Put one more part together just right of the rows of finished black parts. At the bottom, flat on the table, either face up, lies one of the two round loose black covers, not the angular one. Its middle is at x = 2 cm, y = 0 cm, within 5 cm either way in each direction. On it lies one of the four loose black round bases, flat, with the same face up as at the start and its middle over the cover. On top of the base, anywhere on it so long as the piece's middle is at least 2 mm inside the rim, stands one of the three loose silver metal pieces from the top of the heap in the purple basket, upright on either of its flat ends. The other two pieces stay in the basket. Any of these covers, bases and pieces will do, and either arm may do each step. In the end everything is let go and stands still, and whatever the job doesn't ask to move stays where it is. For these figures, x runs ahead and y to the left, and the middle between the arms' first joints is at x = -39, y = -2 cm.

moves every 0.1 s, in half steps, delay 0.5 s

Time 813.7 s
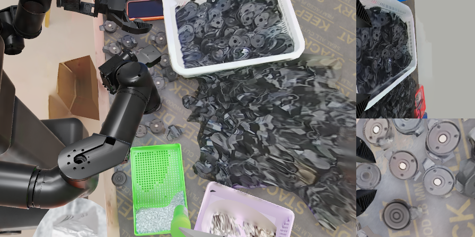C569 R463768363500600500568500427041e452686290 L488717410596526495494500400095e368748412

R504496499
R504496501
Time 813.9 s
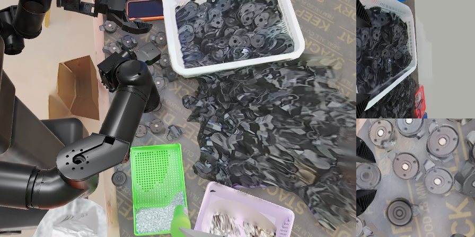C569 R463765363500600500568500427041e452685289 L488717410596526495494500400095e368748412

R502496501e502488501
hold
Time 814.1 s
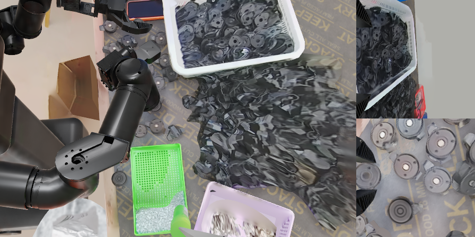C569 R463764363500600500568500427041e452684289 L488717410596526495494500400095e368748412

hold
hold
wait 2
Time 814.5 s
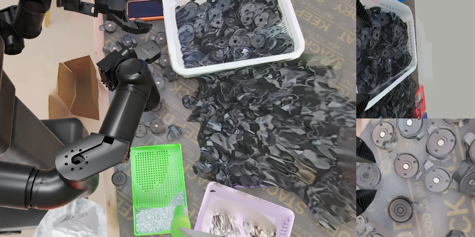C569 R464763363500600500568500427041e452683289 L488717410596526495494500400095e368748412

hold
R520500499
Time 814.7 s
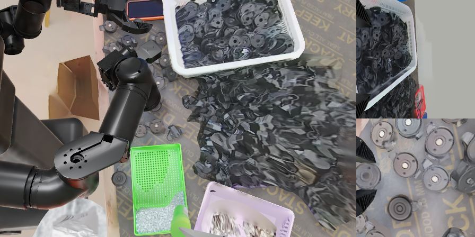C569 R464763363501600500568499427041e452682289 L488717410596526495494500400095e368748412

R543500497
R568498492
R570498491
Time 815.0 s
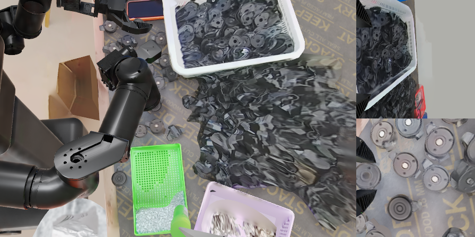C569 R464763363501600500568500427041e452682289 L488717410596526495494500400095e368748412

R562496493
R550500495
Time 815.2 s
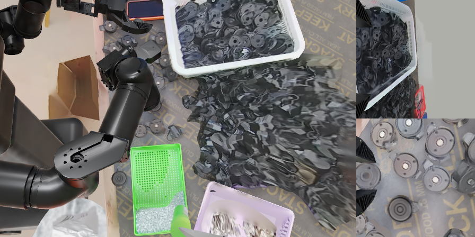C569 R464763363500600500568500427041e452682289 L488717410596526495494500400095e368748412

R543504497
R532504495
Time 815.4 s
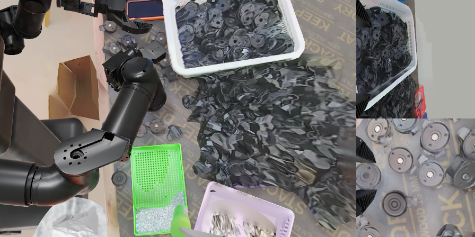C569 R470764362500600500569500428041e452682292 L488717410596526495494500400095e368748412

R514506498
R504510499
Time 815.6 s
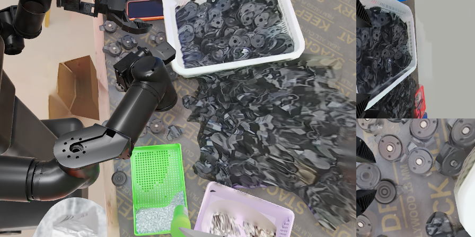C569 R476764362500600500569500427041e452681295 L488717410596526495494500400095e368748412

R500512500
R501510498
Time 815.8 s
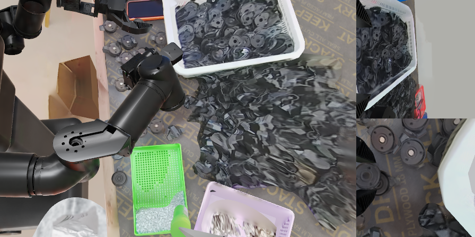C569 R481764361500600500569500427041e452681298 L488717410596526495494500400095e368748412

R499504498501500502514
R500502500501500502514
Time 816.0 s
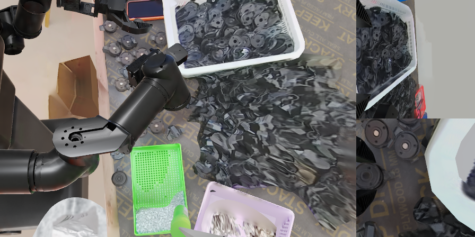C569 R482764361501600500568500427041e451681299 L488717410596526495494500400095e368748412

R502500499500500500512
R502500499500500500505
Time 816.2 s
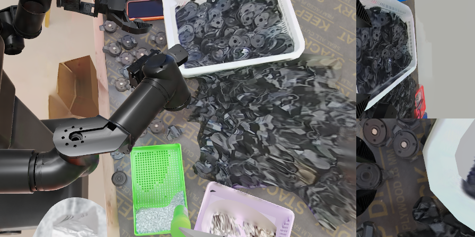C569 R482765361501600500568500427041e451682300 L488717410596526495494500400095e368748412

hold
hold
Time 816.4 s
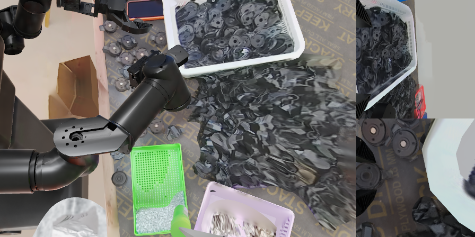C569 R482766361500600500568500427043e451682300 L488717410596526495494500400095e368748412

hold
hold
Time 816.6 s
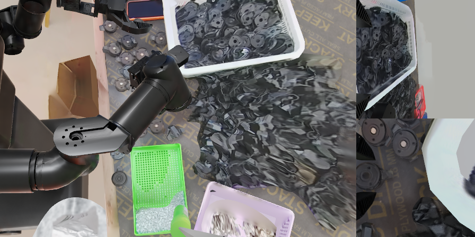C569 R482766361500600500568500427053e451682300 L488717410596526495494500400095e368748412

R500486500
R500470500
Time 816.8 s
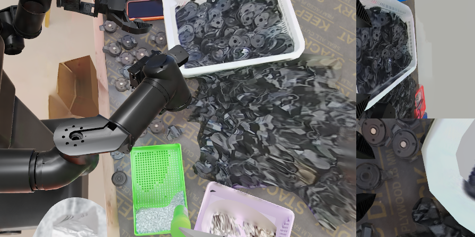C569 R482766361500600500568500427054e451682300 L488717410596526495494500400095e368748412

R504476499
R505490496
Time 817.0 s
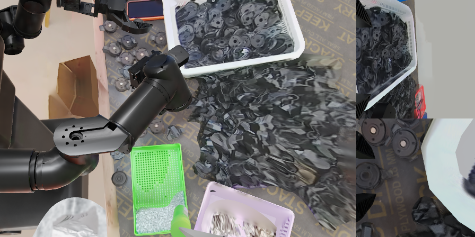C569 R483766361500600500568500427054e451682300 L488717410596526495494500400095e368748412

R501500496e501488498
hold
R503496497
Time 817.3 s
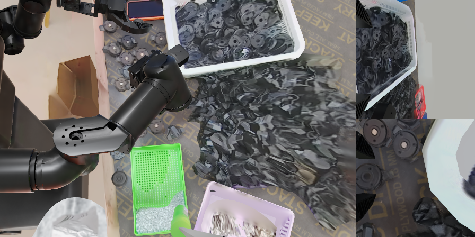C569 R482763362499600501568501427054e451681300 L488717410596526495494500400095e368748412

R504496499
hold
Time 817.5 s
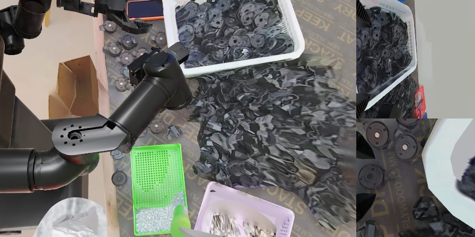C569 R482762361499600501568501427054e451680300 L488717410596526495494500400095e368748412

hold
hold
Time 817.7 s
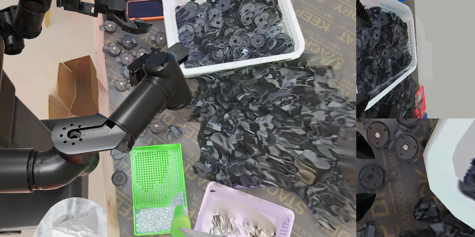C569 R482763361499600500569501427054e451679300 L488717410596526495494500400095e368748412

hold
hold
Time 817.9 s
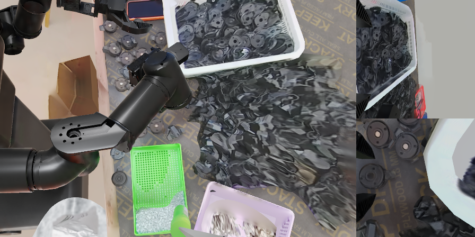C569 R482762361500600500568500427054e451679300 L488717410596526495494500400095e368748412

hold
R504480493
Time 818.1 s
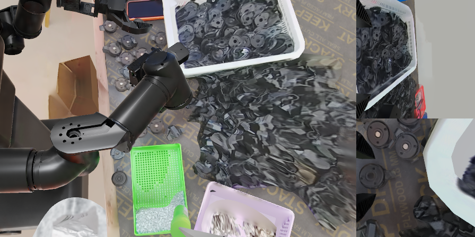C569 R482762361499600500568501427054e451679300 L488717410596526495494500400095e368748412

R508458485499500498500
R527458464496498495494
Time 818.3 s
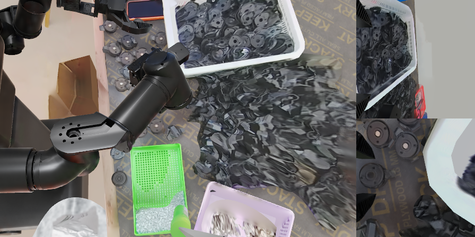C569 R483762361500600500568501427054e451679300 L488717410596526495494500400095e368748412

R537470446496496493494
R540476441496496495495
R541474443496496495493
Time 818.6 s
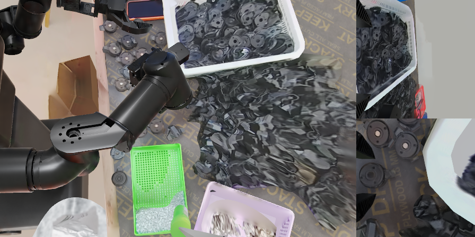C569 R482762361499600500568501427054e452678299 L488717410596526495494500400095e368748412

R541476445496496495494
R542476441498496494495e502468470
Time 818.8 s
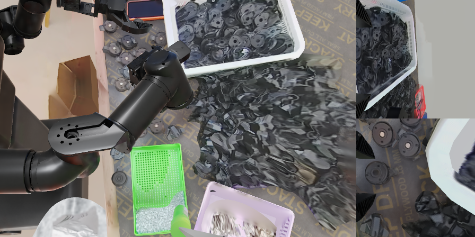C569 R484757359501600500569500427054e452676298 L488717410596526495494500400095e368748412

R523484465e501468479
R529480461496498493493
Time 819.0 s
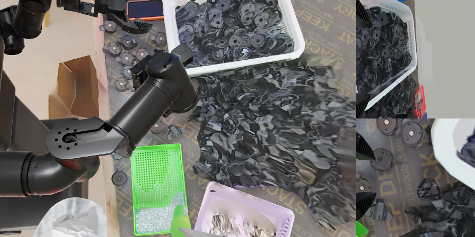C569 R488755353503600498570497429050e452674295 L488717410596526495494500400095e368748412

R532482450495496495494
R541476439496496495495
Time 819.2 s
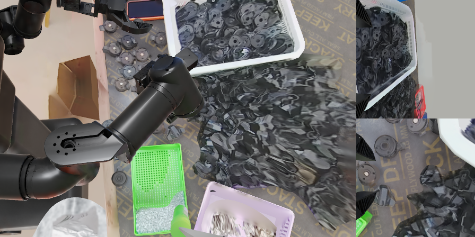C569 R493752346506600496571493430045e453672292 L488717410596526495494500400095e368748412

R524484466e499474482
R522486467499498498494e497468480
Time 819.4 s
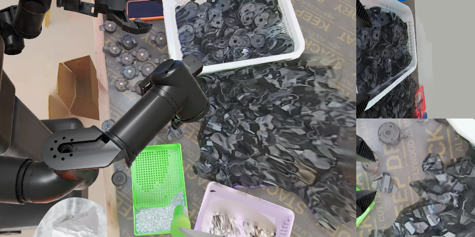C569 R496750342507600497572493431044e453669290 L488717410596526495494500400095e368748412

R533482447494496493494
R542478435496498493500
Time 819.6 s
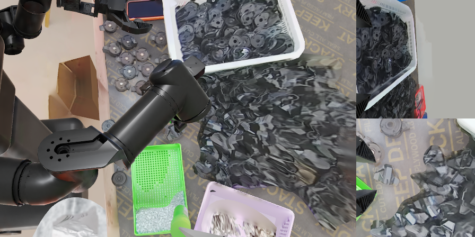C569 R498749338509600495573490432041e453668289 L488717410596526495494500400095e368748412

R522488465
R522488467499498496495e495472483
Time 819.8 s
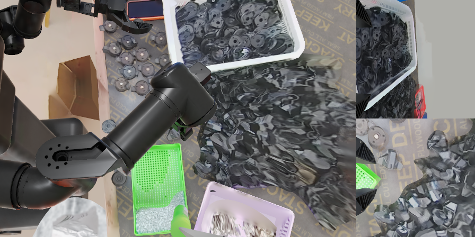C569 R502747333510599494573489433038e453667287 L488717410596526495494500400095e368748412

R531488452497496497495e492464479
R545482430494496493500
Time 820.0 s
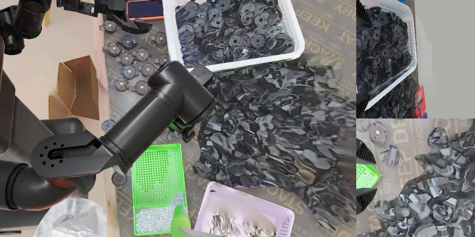C569 R506745327513599493574486434035e453663284 L488717410596526495494500400095e368748412

R524490458
R522492461497498497500
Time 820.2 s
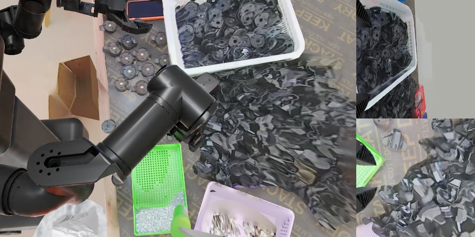C569 R509744323514599493574485434033e452662282 L488717410596526495494500400095e368748412

R532492452e492474486
R542490435496498495500e491470482
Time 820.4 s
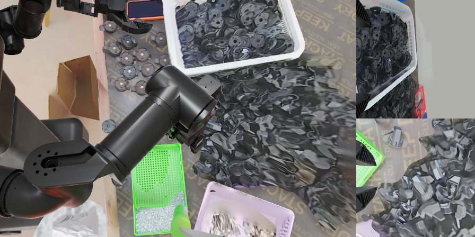C569 R510743321514599493575485435031e452660281 L488717410596526495494500400095e368748412

R529492453495498495500
R523496454497498497494
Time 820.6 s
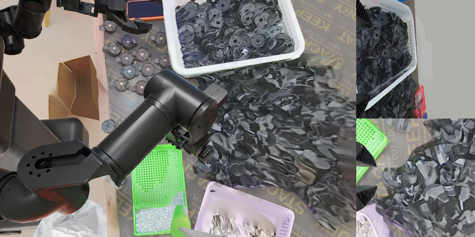C569 R515741314517598491575482436029e451657278 L488717410596526495494500400095e368748412

R532498450499498498494
R542498433497500497500
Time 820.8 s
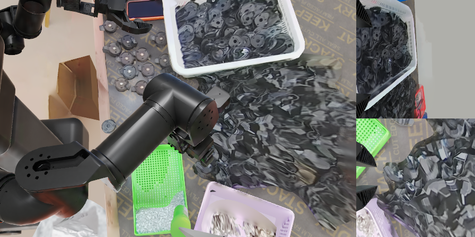C569 R518741310517598492576482437029e451655277 L488717410596526495494500400095e368748412

R526498458
R526498458498500499500
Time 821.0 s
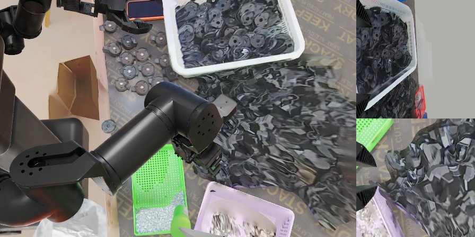C569 R521740305519598491576479438029e450654276 L488717410596526495494500400095e368748412

R536498449499498498500
R542500433496500495500
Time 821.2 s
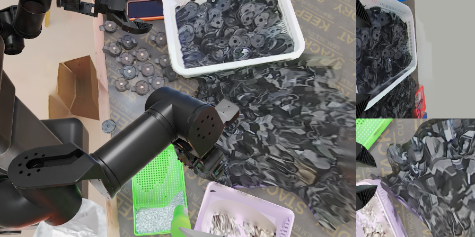C569 R524740300520597491577478439025e450653274 L488717410596526495494500400095e368748412

R525500454
R524508458
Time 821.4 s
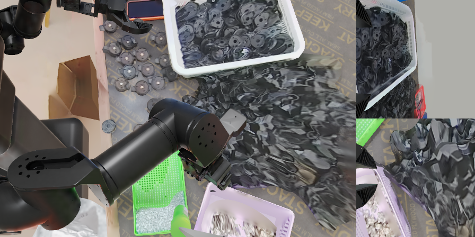C569 R528739295521597489576476440024e449653273 L488717410596526495494500400095e368748412

R534514449499498498500
R540518433
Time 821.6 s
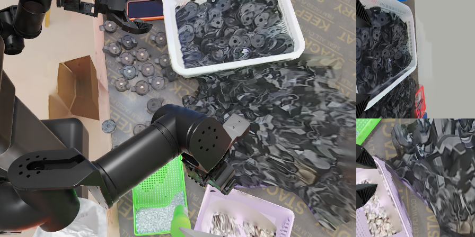C569 R531739291522597490577476441024e449653272 L488717410596526495494500400095e368748412

R526542451
R514560469498500499500
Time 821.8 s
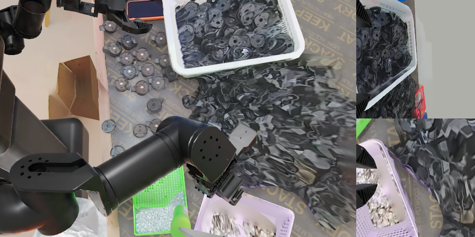C569 R534739286523597489577474441024e449653272 L488717410596526495494500400095e368748412

R505564486
R505550486
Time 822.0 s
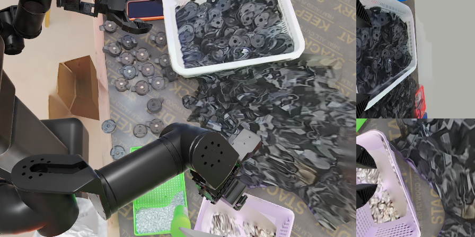C569 R538740281525596489577474442024e450655271 L488717410596526495494500400095e368748412

R503540489
R501534496
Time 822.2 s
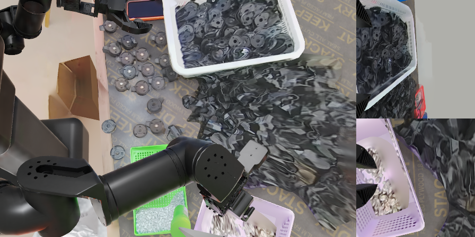C569 R541741277525596489577473442024e450657271 L488717410596526495494500400095e368748412

R499528498
R501522498
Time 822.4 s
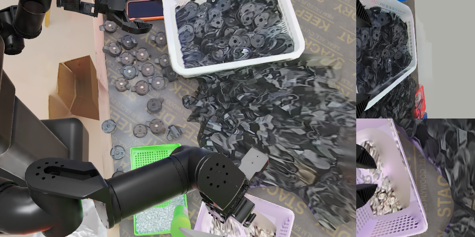C569 R542749275525596488577473443024e451662271 L488717410596526495494500400095e368748412

R499520498
R500518500
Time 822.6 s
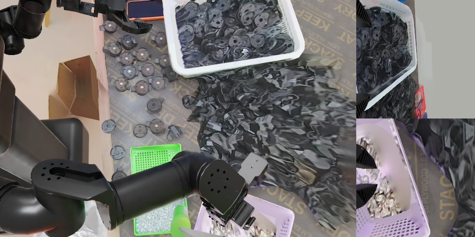C569 R542752273526596488577472443024e451664272 L488717410596526495494500400095e368748412

R500516500
R500516500
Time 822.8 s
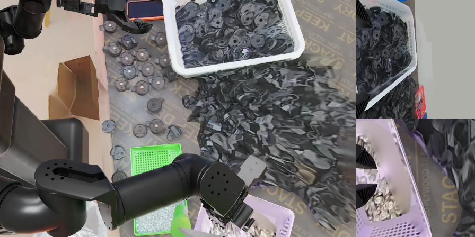C569 R543755273525596488577472443024e451666272 L488717410596526495494500400095e368748412

R499516498
R500510500
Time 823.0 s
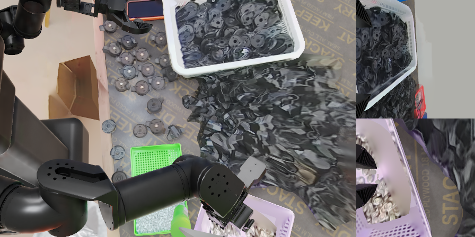C569 R543757273525596488577472443024e452667272 L488717410596526495494500400095e368748412

R500506500e499514496
Re499512496
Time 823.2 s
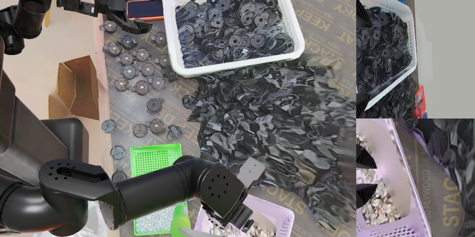C569 R543758273525596488577472443024e452668273 L488717410596526495494500400095e368748412

R495506504
R496504501
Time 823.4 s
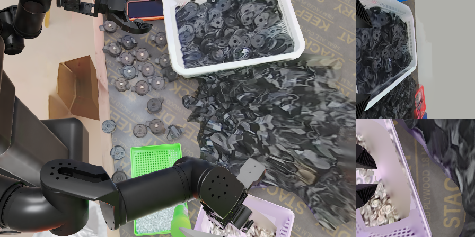C569 R543759273525596488577472443024e452669273 L488717410596526495494500400095e368748412

R498504499
hold
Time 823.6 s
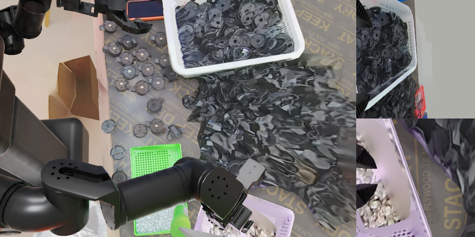C569 R543759272526596488577472443024e452670273 L488717410596526495494500400095e368748412

hold
hold
